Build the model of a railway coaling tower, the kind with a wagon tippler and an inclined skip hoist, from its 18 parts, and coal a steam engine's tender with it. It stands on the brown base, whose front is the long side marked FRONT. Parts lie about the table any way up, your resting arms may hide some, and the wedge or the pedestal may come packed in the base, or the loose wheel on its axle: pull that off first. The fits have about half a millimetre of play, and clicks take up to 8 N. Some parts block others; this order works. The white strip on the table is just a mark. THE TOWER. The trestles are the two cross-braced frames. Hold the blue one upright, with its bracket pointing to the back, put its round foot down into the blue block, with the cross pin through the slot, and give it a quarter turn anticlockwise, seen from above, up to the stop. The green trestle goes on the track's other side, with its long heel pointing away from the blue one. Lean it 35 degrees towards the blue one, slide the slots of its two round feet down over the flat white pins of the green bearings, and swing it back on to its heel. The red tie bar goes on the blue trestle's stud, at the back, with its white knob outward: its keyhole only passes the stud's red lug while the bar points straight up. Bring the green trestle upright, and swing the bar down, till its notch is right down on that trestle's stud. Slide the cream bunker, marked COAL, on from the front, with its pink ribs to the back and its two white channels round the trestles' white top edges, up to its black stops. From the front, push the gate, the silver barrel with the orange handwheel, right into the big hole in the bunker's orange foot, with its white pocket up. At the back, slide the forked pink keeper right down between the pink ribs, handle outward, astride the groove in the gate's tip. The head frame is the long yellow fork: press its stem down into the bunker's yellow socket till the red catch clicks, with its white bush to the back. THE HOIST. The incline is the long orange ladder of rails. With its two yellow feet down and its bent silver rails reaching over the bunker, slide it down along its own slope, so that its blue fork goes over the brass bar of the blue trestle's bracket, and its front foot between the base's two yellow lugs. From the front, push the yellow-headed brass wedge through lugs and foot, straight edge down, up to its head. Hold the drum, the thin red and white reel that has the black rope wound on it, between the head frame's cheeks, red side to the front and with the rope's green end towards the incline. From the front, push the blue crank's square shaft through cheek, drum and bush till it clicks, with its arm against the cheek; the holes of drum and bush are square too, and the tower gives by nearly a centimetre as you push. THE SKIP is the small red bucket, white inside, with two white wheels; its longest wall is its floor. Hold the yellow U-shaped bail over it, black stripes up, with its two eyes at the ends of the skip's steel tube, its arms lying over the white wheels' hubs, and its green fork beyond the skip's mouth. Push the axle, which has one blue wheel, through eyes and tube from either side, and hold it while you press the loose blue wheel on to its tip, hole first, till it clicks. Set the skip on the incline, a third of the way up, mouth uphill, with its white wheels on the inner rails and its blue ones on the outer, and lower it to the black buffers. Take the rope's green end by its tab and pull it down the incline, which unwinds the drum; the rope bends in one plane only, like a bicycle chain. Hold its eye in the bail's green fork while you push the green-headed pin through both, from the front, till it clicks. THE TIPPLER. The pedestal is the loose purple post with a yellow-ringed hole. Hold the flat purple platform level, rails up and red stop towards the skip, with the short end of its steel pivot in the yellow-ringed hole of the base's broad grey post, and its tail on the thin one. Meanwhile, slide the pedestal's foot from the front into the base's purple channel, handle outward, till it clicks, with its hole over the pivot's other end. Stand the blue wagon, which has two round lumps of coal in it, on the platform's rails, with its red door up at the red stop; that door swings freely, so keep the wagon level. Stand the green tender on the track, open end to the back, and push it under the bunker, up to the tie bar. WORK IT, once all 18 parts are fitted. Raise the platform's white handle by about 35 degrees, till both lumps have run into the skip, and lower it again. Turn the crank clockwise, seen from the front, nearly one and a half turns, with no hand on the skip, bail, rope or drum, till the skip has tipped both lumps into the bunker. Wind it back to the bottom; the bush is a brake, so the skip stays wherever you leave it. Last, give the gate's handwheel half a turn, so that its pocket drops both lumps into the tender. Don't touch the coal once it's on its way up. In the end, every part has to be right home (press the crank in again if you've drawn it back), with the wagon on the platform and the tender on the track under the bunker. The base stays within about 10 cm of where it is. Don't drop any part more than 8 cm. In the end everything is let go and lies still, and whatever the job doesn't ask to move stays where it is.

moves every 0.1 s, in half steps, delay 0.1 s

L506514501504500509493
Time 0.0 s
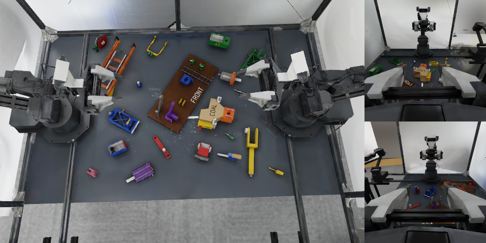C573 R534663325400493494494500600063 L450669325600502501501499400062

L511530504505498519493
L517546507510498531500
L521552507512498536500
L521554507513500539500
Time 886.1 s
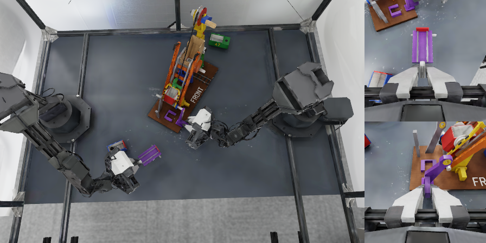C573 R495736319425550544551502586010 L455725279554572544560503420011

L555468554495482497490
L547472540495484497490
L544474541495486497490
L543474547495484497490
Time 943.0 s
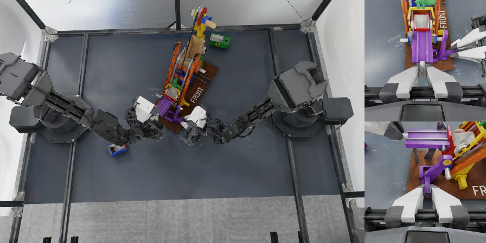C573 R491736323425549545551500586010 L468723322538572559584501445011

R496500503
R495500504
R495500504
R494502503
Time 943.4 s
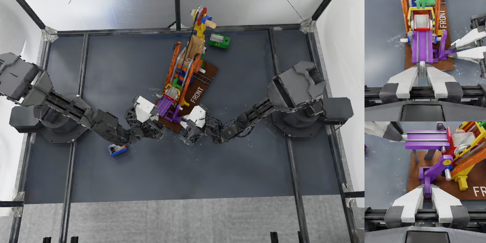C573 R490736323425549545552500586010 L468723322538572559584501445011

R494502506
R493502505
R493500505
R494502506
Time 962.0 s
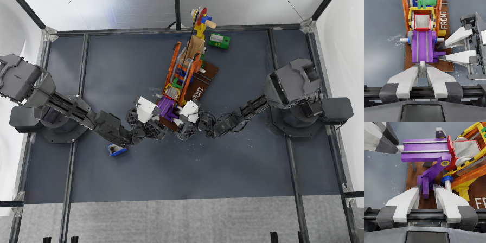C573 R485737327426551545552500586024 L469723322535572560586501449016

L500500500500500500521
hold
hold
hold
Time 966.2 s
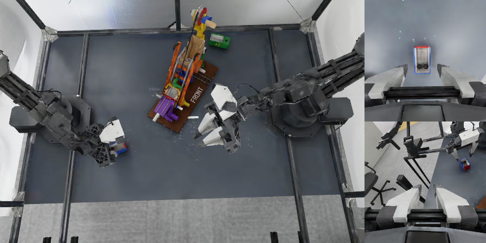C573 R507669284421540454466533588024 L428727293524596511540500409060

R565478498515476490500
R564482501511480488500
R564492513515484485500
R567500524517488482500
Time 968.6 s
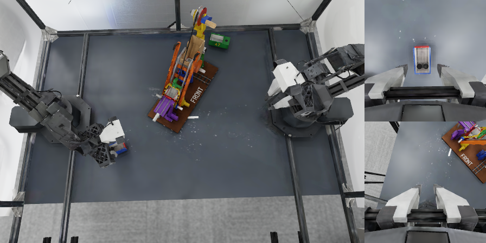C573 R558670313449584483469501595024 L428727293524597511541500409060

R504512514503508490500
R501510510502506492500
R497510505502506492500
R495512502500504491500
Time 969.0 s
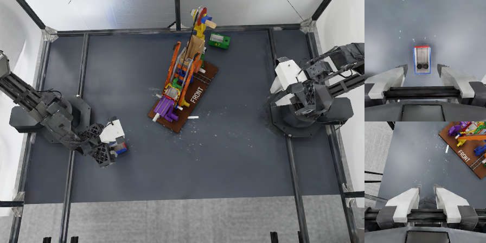C573 R559670316449585486472499596024 L428727293524597511541500409060

R492510498499502493500
R493510496499502493500
R493510496499502493500
R495508497501502494500
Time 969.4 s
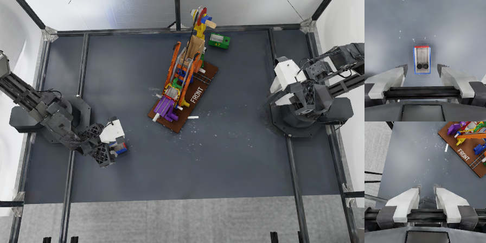C573 R559671315450586486472500596024 L428727293524597511541500409060

R497504498
hold
hold
R498496499
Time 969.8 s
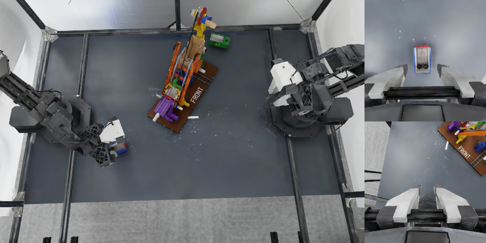C573 R558672315452587487473500596024 L428727293524597511541500409060

hold
hold
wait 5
L499512502
L499522502499498502500
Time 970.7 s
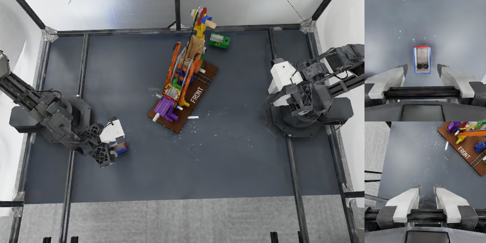C573 R558671315452587487473500596024 L428728292524597511540500408060

L500532504
L500534509
L500532509
L500524509
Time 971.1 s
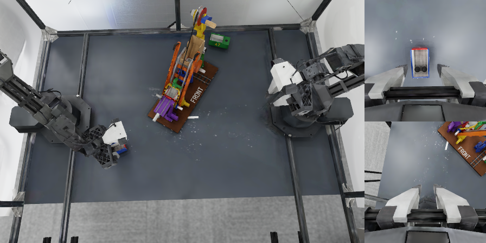C573 R558671315452587487473500596024 L429732292524597510541499409060

L498522508
L499522511
L497520510
L497518510
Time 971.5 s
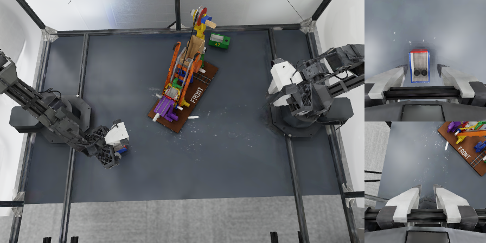C573 R558671315452587487473500596024 L430735292524597510540499409060

L498518508
L497514510
L495510509
L493506508
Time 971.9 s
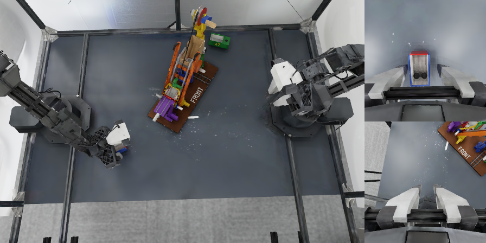C573 R558671315452587487473500596024 L431737293524597510540499408060

L493506508
L492506509
L493506508
L495504504
L498502503
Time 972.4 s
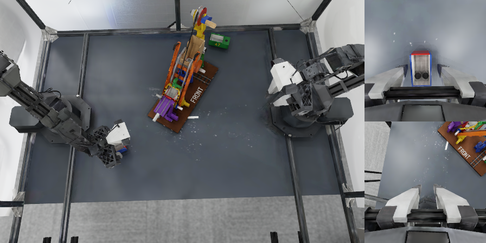C573 R558671315452587487473500596024 L430737293523597510541500409060

hold
L499500502500498500460
L497500501500500500460
L499500502500500500460
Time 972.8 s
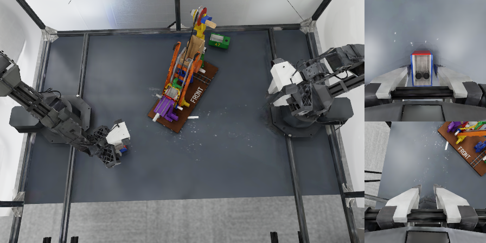C573 R558671315452587487473500596024 L430737294523597511541500409038

L500500500500500500463
L500500500500500500463
L500500500500500500463
hold
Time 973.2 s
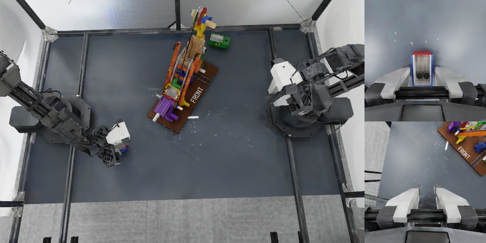C573 R558671315452587487473500596024 L430737294523597511541500409038

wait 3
R478502483494496503500 L500474500
R456504464489492508500 L500448500
R440506452484490512500 L510428503500496500490
R433508451484492512500 L524418502497494496490
R432510450484492512500 L532414504497492496490
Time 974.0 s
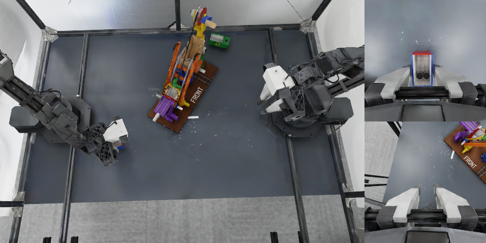C573 R549672308448582477469507595024 L429729296521597513543503410038

R453510465489494508500 L528434499496494495490
R453510465488496509500 L542452512496490495490
R446512461484496512500 L560460524496484495490
R436516455483496514500 L574458537497478496490
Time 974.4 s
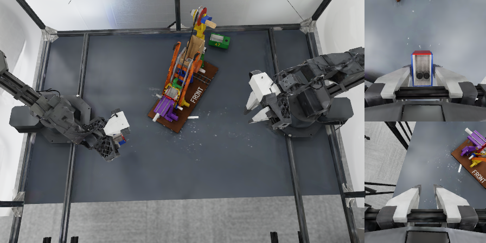C573 R539673301443576469466513593024 L434721299521597514548502412038

R455514470489498508500 L556468527499484497490
R454516472489500508500 L556472527499484497490
R444516469485502510500 L563470531497484496490
R433518465483504514500 L573468541497480496490
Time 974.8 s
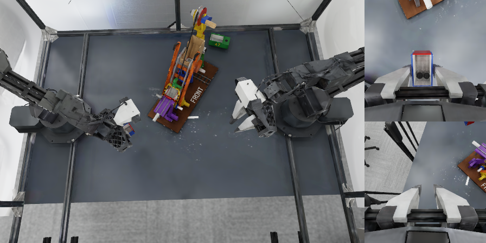C573 R529675295439570463466519592024 L443717306519597516558502418038

R454516476487504511500 L559472530498484495490
R454518484490506510500 L556474531498486495490
R447522484489508512500 L562472537498484495490
R438528484488512514500 L571470549500480496490
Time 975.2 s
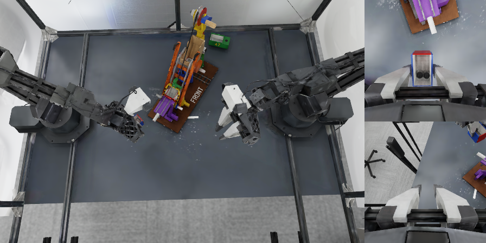C573 R518678291433562460469525592024 L452714313517597518566502425038

R457520490491508511500 L556474538500484496490
R461524496492510509500 L556474536498486495490
R453528501494514510500 L563474542498484495490
R444534505493518512500 L572472552498480495490
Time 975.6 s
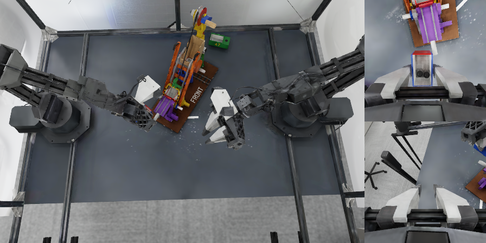C573 R509682290426556462474528592024 L460712321515597520574502433038

R461524504494514510500 L555474540500486496490
R464528512497516510500 L556474538500486496490
R461534517497520510500 L563474542500484496490
R455540523500524512500 L574472553499480493490
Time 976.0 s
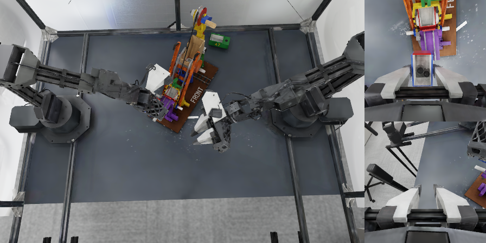C573 R500688291419550469483531594024 L468711328512597522581503441038

R470526517501518510500 L557474541499484493490
R472530530504524509500 L537494521499492493490
R469542540502532508500 L525512505499498493490
R473546540502532505500 L521516500499500493490
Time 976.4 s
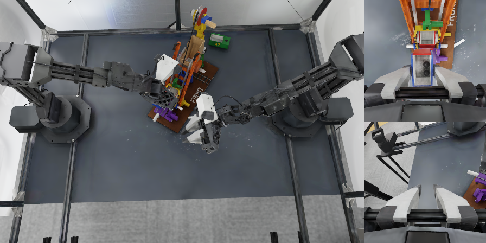C573 R493695295413545481493528596024 L474712334511597522585502447038

R479546546505530507500 L514506499
R481548554511530509500 L509498500
R486542545511526509500 L507492499
R495542550512526507500 L504490500
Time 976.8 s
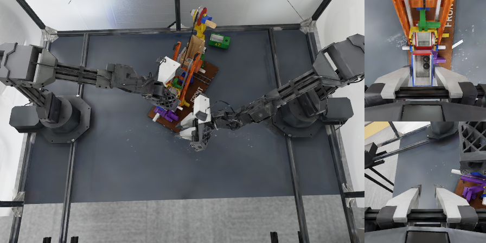C573 R488704303409542499510524596024 L476714334512597522585501447038

R498544556515528506500 L506490501
R502536549513524505500 L506490501
R507534552518524505500 L504490500
R513536555523526504500 L505490498
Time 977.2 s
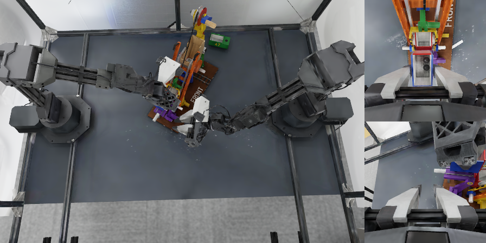C573 R486712312409539517526518595024 L476714334512597522585501447038

R515528547520522502500 L504492500
R519520540517518503500 L504492500
R520518539517516503500 L504492500
R521518537518514501500 L505492498
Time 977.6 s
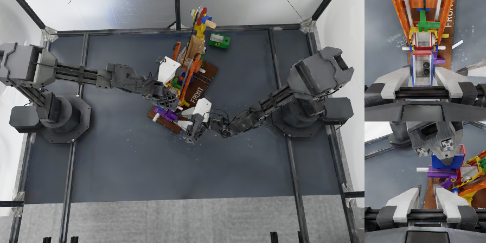C573 R488718320412535533538509592024 L476714334512597522585501447038

R517512530515512502500 L504492500
R516504520511508501500 L504494500
R515502518512506500500 L503494499
R515500515512506500500
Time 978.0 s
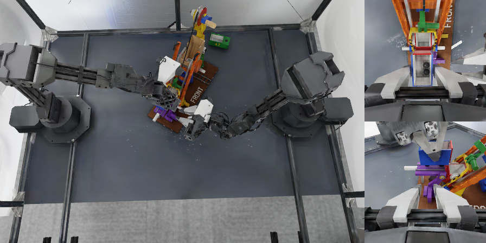C573 R489721324415532542545503589024 L476714334513597522585501447038

R515500515509506500500
R515500515509504500500
R515500515509504500500
R516498513509504500500
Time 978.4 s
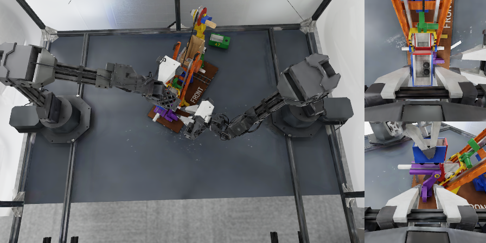C573 R491723327417530546548499587024 L476713334513597522585500447038

R513496510507502499500
R510492506
R508492502
R508492502
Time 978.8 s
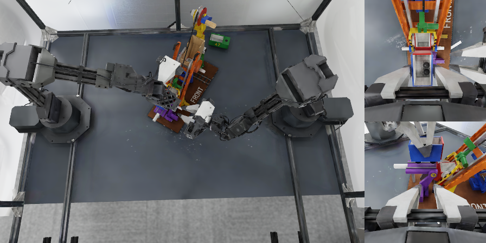C573 R491723328418530548550498587024 L476713334513597522585500447038

R508492502
R508492502
R506490501
R503488499
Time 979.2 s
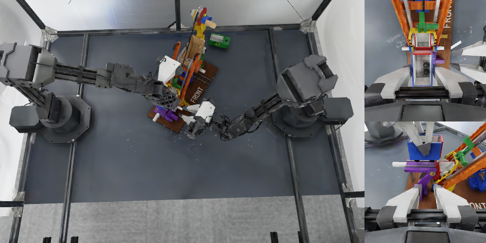C573 R492724328418530548550496587024 L476713334513597522585500447038

R501486498
R500490500
R500496500
hold
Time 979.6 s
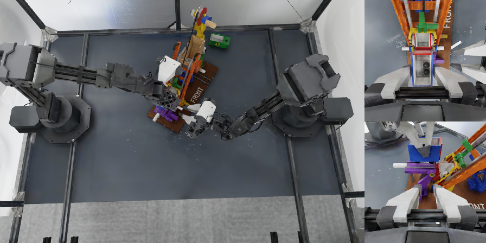C573 R492722328417529548549496587024 L476713334513597522585500447038

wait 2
L500508500
L503512499499498502490
L503512499
L501514498
L501512498
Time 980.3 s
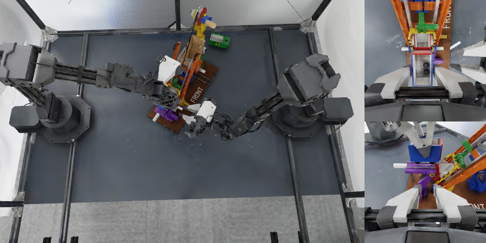C573 R492722328417529548549496587024 L477713334514596522585500448038

L501514498
L500514500
L500514500
L500510500
L499506497
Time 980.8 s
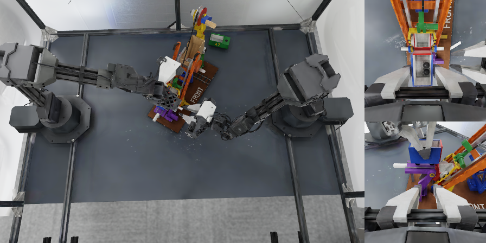C573 R492722328417529548549496587024 L477714334513597522585500448038

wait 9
L500502500
hold
hold
hold
hold
hold
hold
L500504500
L501506498
L498508499497500501490
L498508499
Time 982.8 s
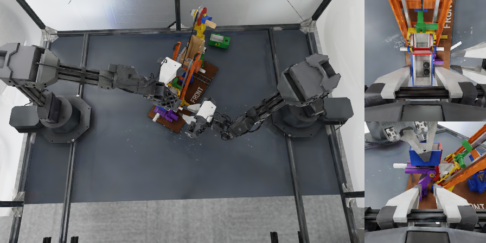C573 R492722328417529548549496587024 L477715334513597522586500448038

L497506501
L496506500
L495506502
L495506502
L495504502
L495504502
L495504502
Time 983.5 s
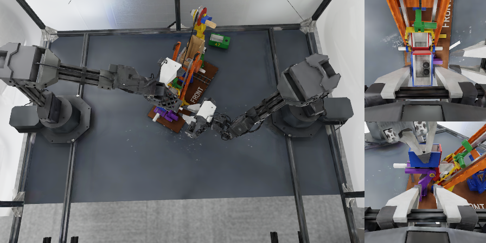C573 R492722328417529548549496587024 L477716333514597521586499448038

L500500500
hold
hold
hold
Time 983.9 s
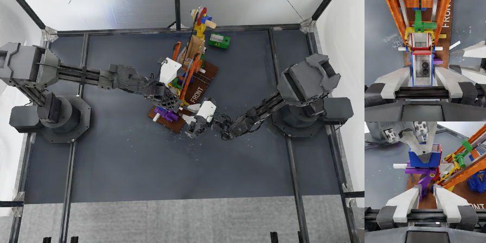C573 R492722328417529548549496587024 L477716334514597521585499448038

L500500500500500500514
L500500500500500500509
L500500500500500500507
hold
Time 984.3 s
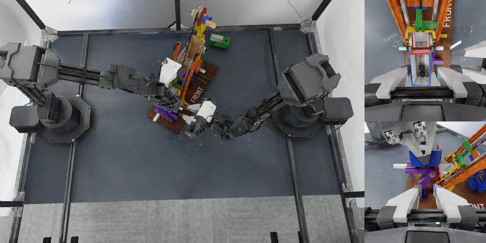C573 R492722328417529548549496587024 L477716334513597521586500448047

hold
hold
hold
hold
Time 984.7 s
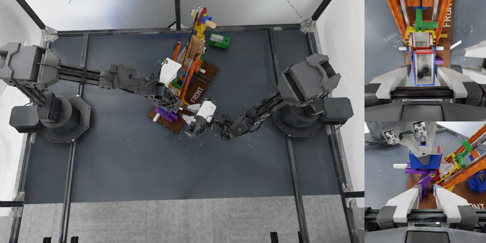C573 R492722328417529548549496587024 L477716334513597521586500448047

hold
hold
hold
hold
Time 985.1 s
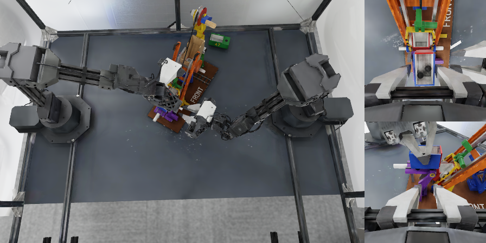C573 R492722328417529548549496587024 L477716334513597521585500448047

hold
hold
hold
hold
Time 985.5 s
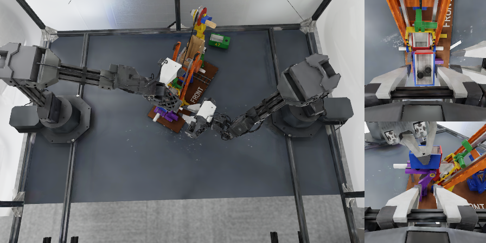C573 R492722328417529548549496587024 L477716334513597521585500448047

hold
hold
L500498500501500498460
L500500500500500500460
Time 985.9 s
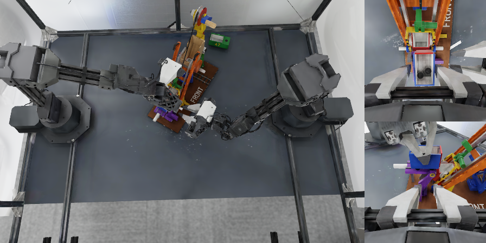C573 R492722328417529548549496587024 L477716334514597521585499448039

L500500500500498500462
L498500499500500500462
L500500500500500500462
hold
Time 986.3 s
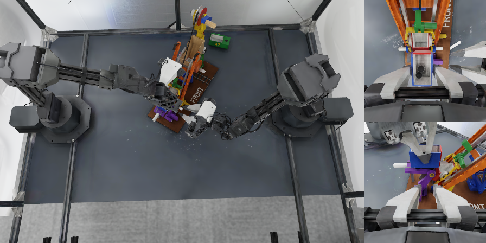C573 R492722328417529548549496587024 L477716334513597521585499448039

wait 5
L500494500
L500488500
L500490500
L500490500
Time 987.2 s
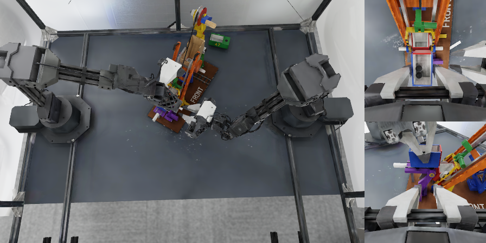C573 R492722328417529548549496587024 L477716333513597521585500448039

L503492502
L504494500
L505494498
L506494501
L504494500
L504494500
L504494500
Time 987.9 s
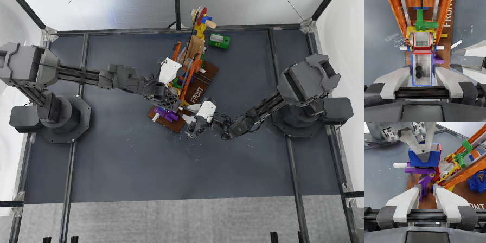C573 R492722328417529548549496587024 L477715334513597521585500448039

L502498501
L503498499
hold
hold
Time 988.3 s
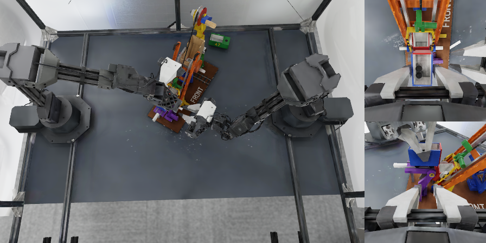C573 R492722328417529548549496587024 L477715333513597521585500448039

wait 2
L499498502503498504490
L495498504506496510490
L495500504505498507490
L497506501503498506490
